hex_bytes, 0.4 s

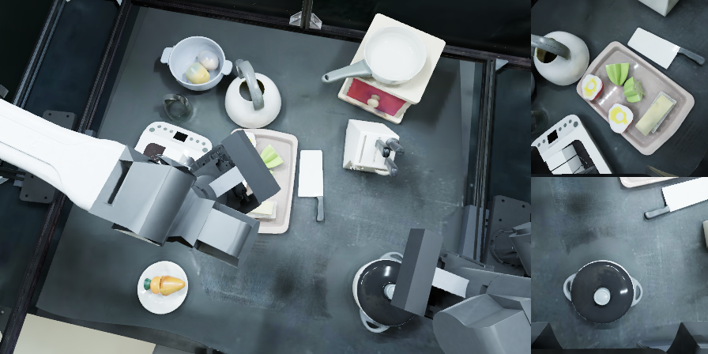R 254 537 -43, -25 96 10, 34 -1 94, 39. L -98 560 104, 26 88 40, 54 21 -82, 52. Camera 712, -1 97 24, 100 1 0

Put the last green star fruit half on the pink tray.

80080080080080080076B5FB81C5F96D971C9884AE
